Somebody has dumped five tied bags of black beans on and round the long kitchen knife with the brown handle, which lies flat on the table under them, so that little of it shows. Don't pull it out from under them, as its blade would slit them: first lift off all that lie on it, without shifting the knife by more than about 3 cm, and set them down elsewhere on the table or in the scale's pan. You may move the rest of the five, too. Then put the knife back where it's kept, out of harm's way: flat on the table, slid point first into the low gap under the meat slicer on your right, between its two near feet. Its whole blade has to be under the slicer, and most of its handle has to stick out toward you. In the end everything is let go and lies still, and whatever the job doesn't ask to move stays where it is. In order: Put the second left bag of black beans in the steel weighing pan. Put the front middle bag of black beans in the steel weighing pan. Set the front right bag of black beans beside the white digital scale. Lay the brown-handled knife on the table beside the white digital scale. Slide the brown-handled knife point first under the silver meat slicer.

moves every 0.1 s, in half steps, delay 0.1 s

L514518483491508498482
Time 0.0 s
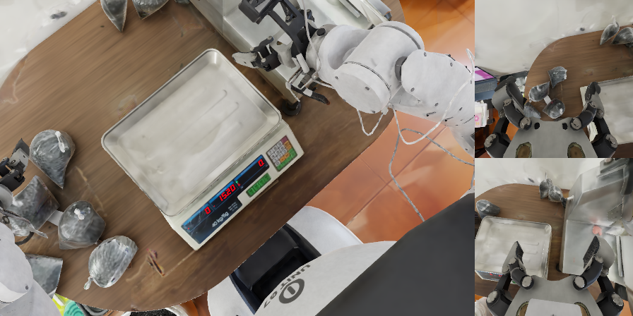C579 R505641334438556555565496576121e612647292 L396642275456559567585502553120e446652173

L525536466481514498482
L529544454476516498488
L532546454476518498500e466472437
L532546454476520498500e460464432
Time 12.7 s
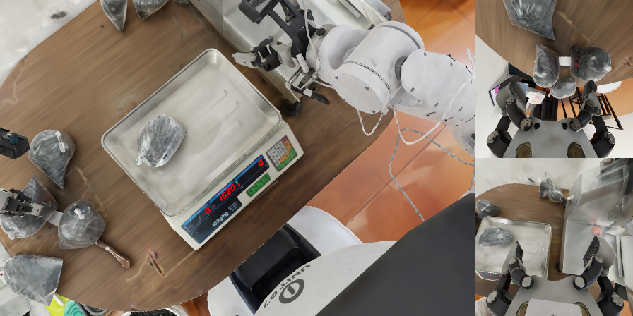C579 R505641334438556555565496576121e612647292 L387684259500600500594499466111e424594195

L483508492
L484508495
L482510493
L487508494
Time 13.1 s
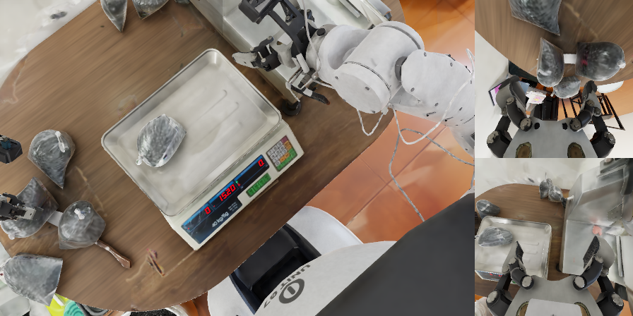C579 R505641334438556555565496576121e612647292 L384685258500600500594499466111e424596196

L487506494
L487506494
L487508494500502500500
L489506494
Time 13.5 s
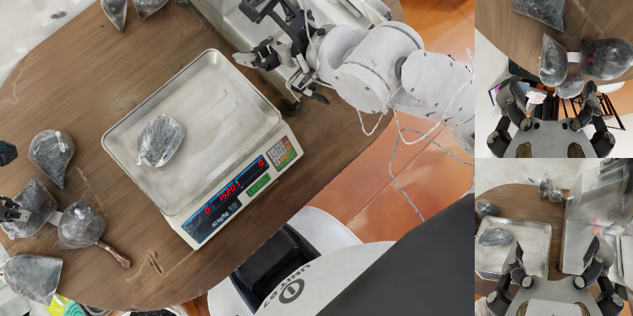C579 R505641334438556555565496576121e612647292 L381686257500600500594500465111e424597197

L494504498
hold
hold
hold
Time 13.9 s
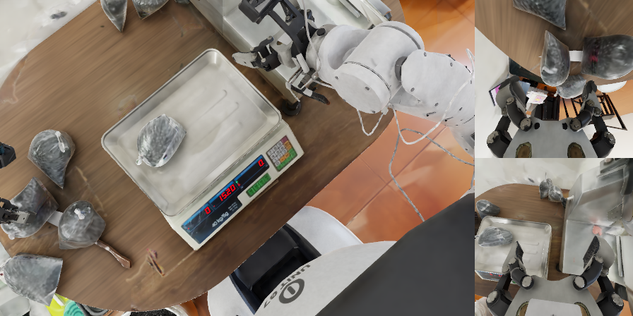C579 R505641334438556555565496576121e612647292 L380687256500600499594500465111e425599197

hold
L503524497
L502550494502500501500
L503562493
L504552495
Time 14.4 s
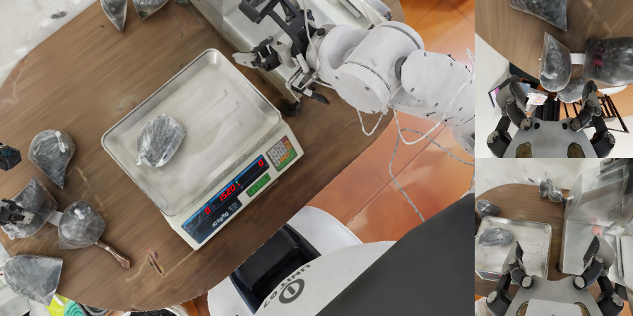C579 R505641334438556555565496576121e612647292 L381694256500600501594500465111e425601198

L501540498
L500532497
L500526497
L501522498
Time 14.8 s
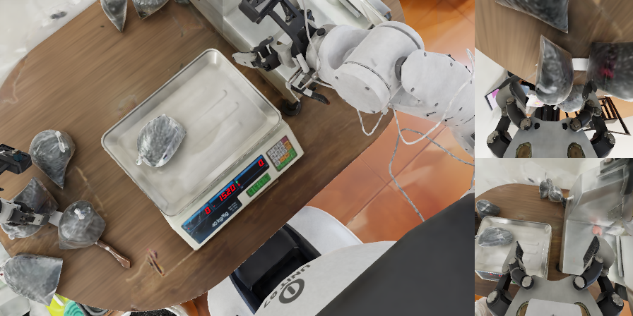C579 R505641334438556555565496576121e612647292 L381701256500600500594500465111e427606200

L500518500
L500516500
L500516500
L500516500
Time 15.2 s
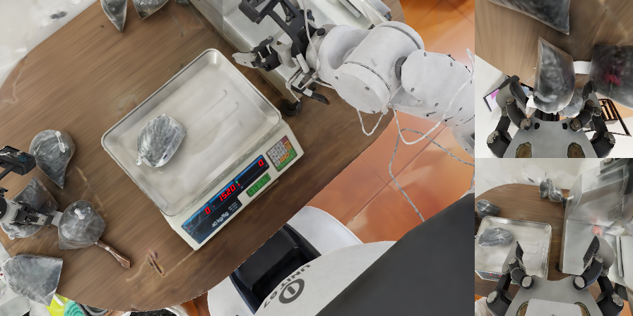C579 R505641334438556555565496576121e612647292 L381704256500600500594500465111e428609202

L500510500
L500506500500500500460
L500504500500500500460
L500502500500500500460
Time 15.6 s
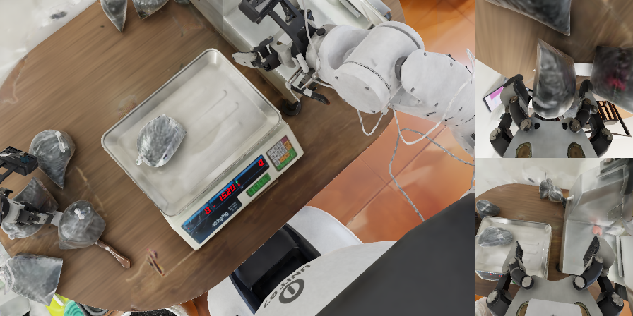C579 R505641334438556555565496576121e612647292 L381706256500600500594500465084e429610202

L501502498500500500460
L501502498500500500460
L501502498500500500460
L501502498500500500460
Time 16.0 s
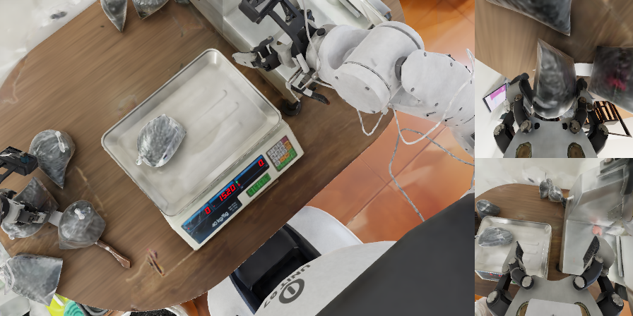C579 R505641334438556555565496576121e612647292 L381706256500600500594500465083e429610202

hold
hold
hold
L503474500
L504448501
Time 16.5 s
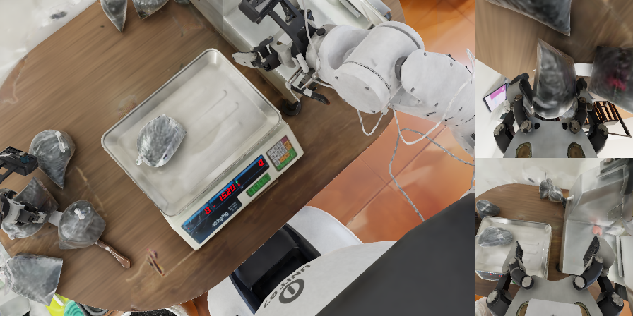C579 R505641334438556555565496576121e612647292 L381705255500600500594500465082e428608201

L524418514502492501490
L543406527503486500490
L563418533504488498490
L562434532503486500490
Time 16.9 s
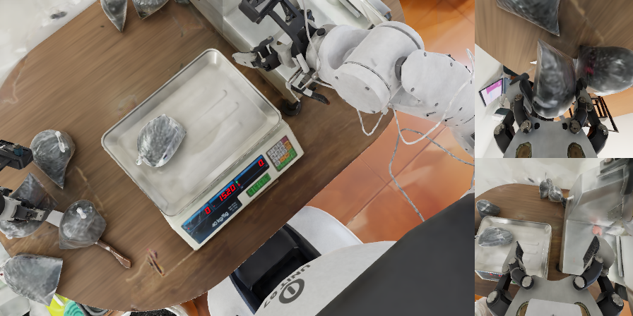C579 R505641334438556555565496576121e612647292 L389691258500600500597500474082e424598195

L560446528502486501490
L556450527502486501490
L556450527503486500490e498478490
L556452527503488500490
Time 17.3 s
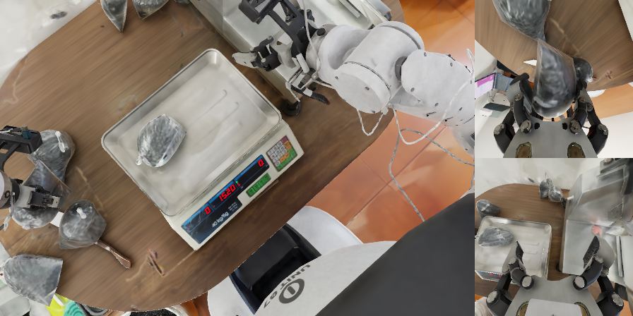C579 R505641334438556555565496576121e612647292 L401682262499600499599500485082e423591193

L558454526503488500490
L558454526501486498490
L558454526501486498490
L559454529502486501490
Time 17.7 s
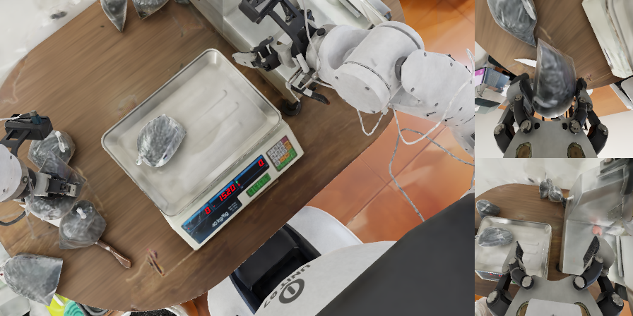C579 R505641334438556555565496576121e612647292 L414674267500600499600500498082e424587194

L560454528502486501490
L560454528503488500490e513462516
L558454526503486500490e516458518
L554454525500486503490
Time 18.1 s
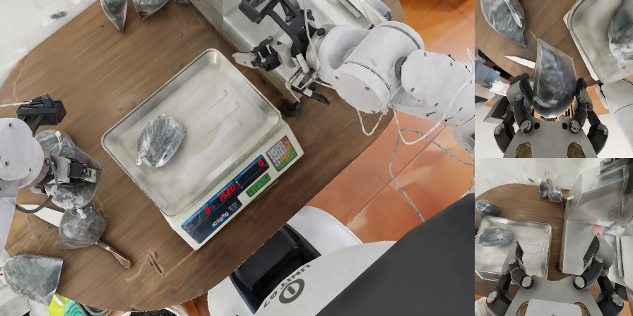C579 R505641334438556555565496576121e612647292 L424667271501600500600499508082e425583196

L557456525500486503490
L560456525502486501490
L560456525503486500490
L560456525503486500490
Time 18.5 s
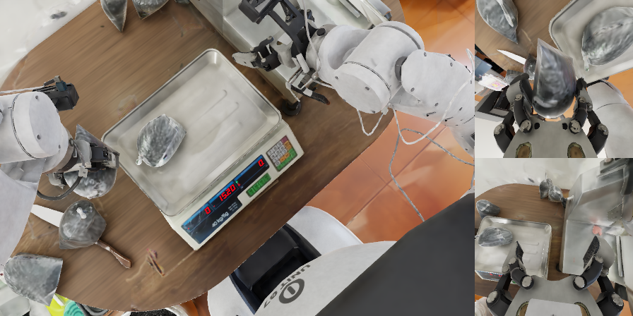C579 R505641334438556555565496576121e612647292 L436660275500600499598500520082e429577200

L561460526502486501490e528462525
L564462526500486500490e533460529
L560470528500486503490
L561480529502484501490
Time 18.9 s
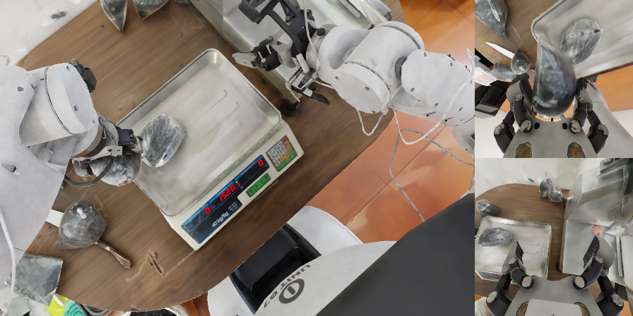C579 R505641334438556555565496576121e612647292 L448654280500600499595500531082e434573206

L567488528503484500490
L567490528503482500490
L567496528502482501490
L567498528500484500490e538490536
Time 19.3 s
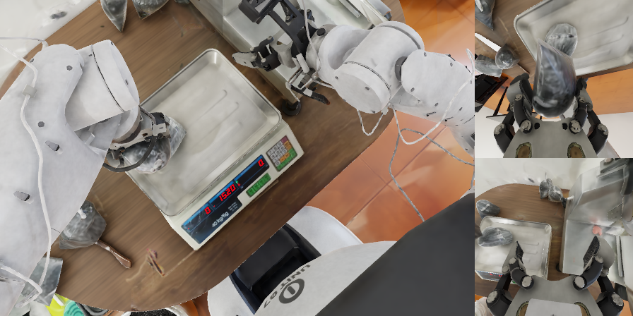C579 R505641334438556555565496576121e612647292 L462653285499600499590501544082e439572212

L568504527501484498490e539492534
L560508528503482503490
L555520524502484501490
L557532522501486498490
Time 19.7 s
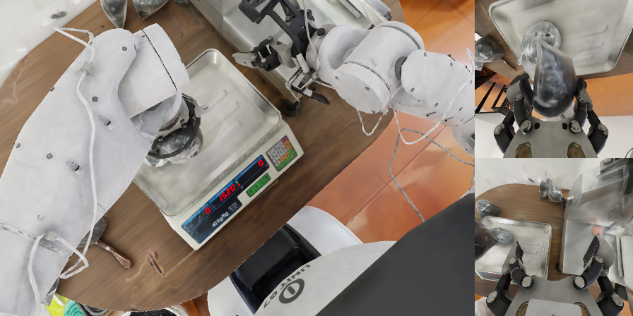C579 R505641334438556555565496576121e612647292 L474657290499600500584501555082e446573219

L551542520501488498490
L547548518500488497490e546498532
L522528510499494502490
L507524511501496506490
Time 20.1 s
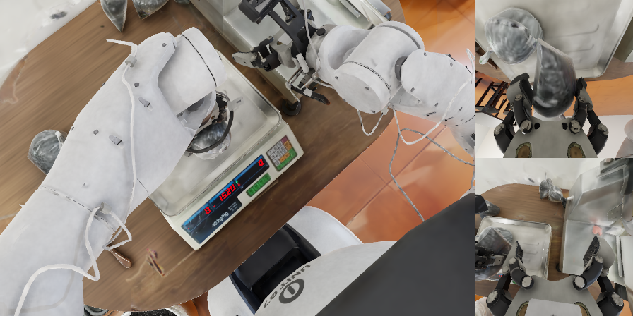C579 R505641334438556555565496576121e612647292 L484666292501600499580500560082e452577225

L508530512503494503490
L519538505
L510520503
L502514504e519490508
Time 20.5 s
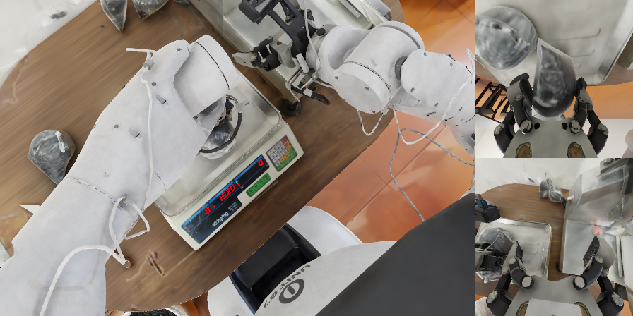C579 R505641334438556555565496576121e612647292 L486672294500600500578500562082e455578227

L499516504500498500490e522486508
L493516505
L498512506
L502510504
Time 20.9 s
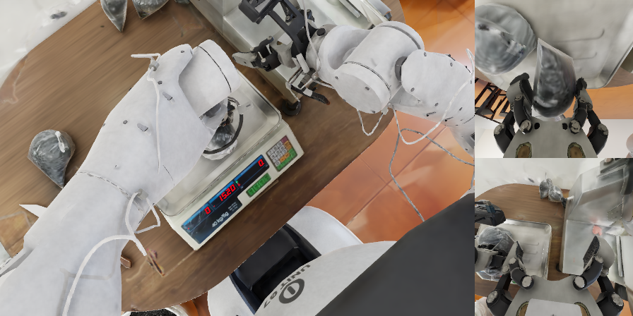C579 R505641334438556555565496576121e612647292 L486676294500600499578501563082e458578229

L503510503e519488505
L500512503e521484506
L495508503502498504490
L495506503502498501525
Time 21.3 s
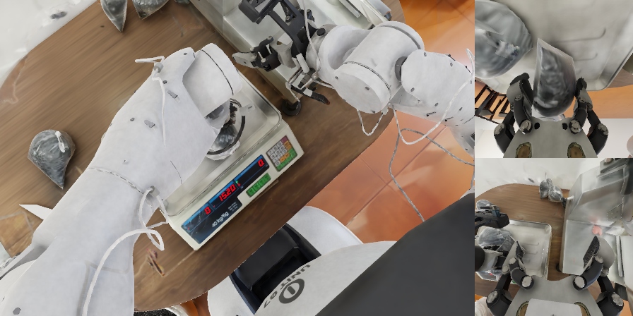C579 R505641334438556555565496576121e612647292 L487678295500600500577500563081e460577230

L497502500500500500525
L498502499500500500522
L500500500500500500506
hold
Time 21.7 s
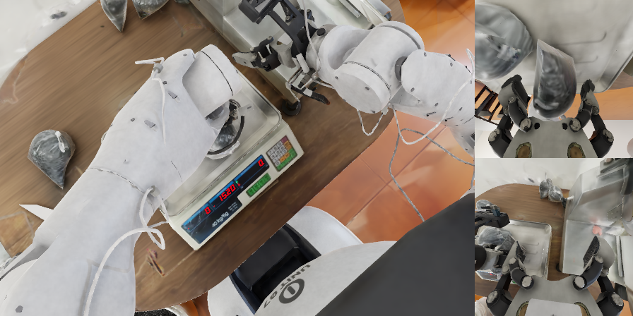C579 R505641334438556555565496576121e612647292 L486678295500600500578500563106e460577229

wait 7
L498470499
L497442497
L481420492500492500500
L465414482499486502500
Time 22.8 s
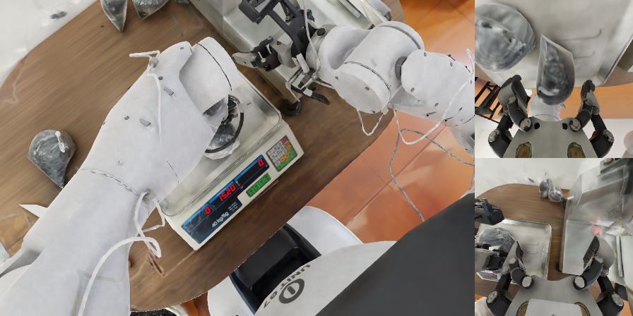C579 R505641334438556555565496576121e612647292 L486669293501600499576500565106e459571227

L452428474500484503515e490432461
L448446472502482501515e490438461
L435472466499480504510
L434486465499478504500
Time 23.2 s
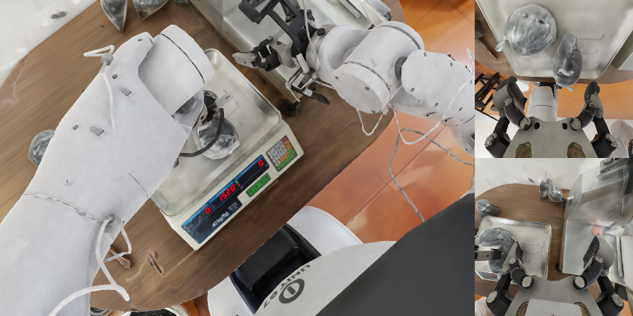C579 R505641334438556555565496576121e612647292 L475658288500600499567501574120e456561220

L439502461499478502500
L440506460499478502500e481478469
L440510460497478500500e488476473
L433510462497480503500
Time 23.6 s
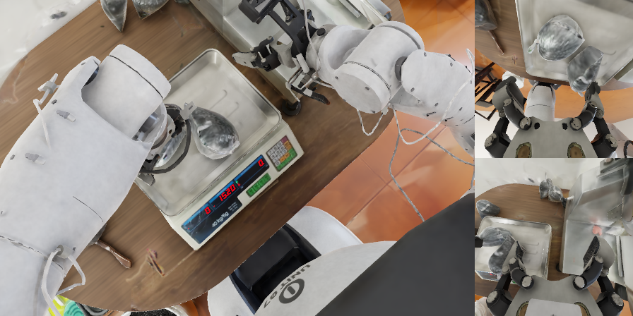C579 R505641334438556555565496576121e612647292 L464659281500600498554502584120e450558213

L433512462497478503500
L437512460497478503500
L440512460499478502500e495480478
L440512460499478502500e504478483
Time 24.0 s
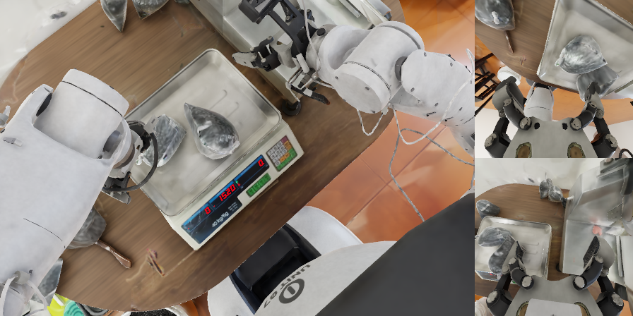C579 R505641334438556555565496576121e612647292 L452661274500600497540503592120e446556208

L433514462498480506500
L436518462497480503500
L443524462497478500500
L445532463497478500500e500496497
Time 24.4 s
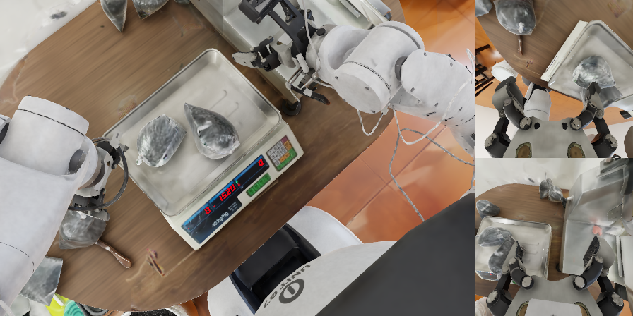C579 R505641334438556555565496576121e612647292 L438666266499600496524504597120e445555205

L446536462499480502500e508496506
L440532462497482503500
L442534464497480503500
L445538466499480502500
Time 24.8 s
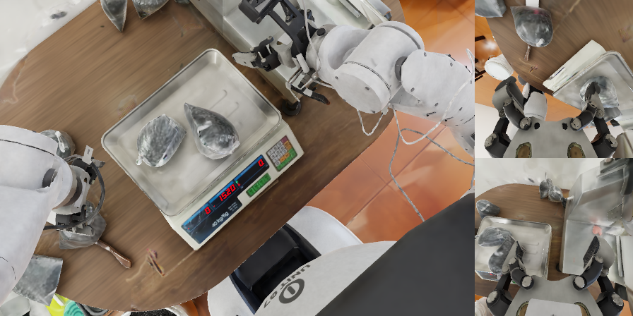C579 R505641334438556555565496576121e612647292 L428671260498600495512505599120e444555205

L466522478499488502500e508502512
L469520481499490502500e515500517
L464518481499490502500
L462522477499488502500
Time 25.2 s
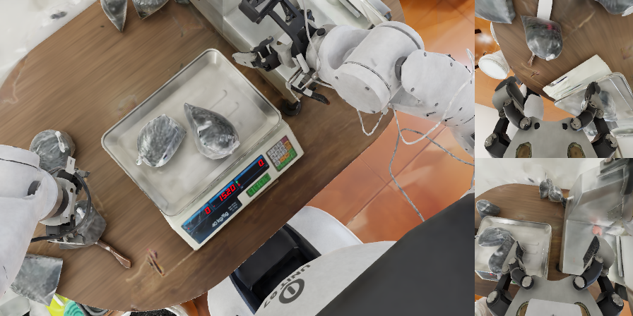C579 R505641334438556555565496576121e612647292 L421676255498600494504506600120e443557206

L480514487500492500500
L483510489500494500500e508502512
L482510491500492500500e512502514
L479510488497494503500
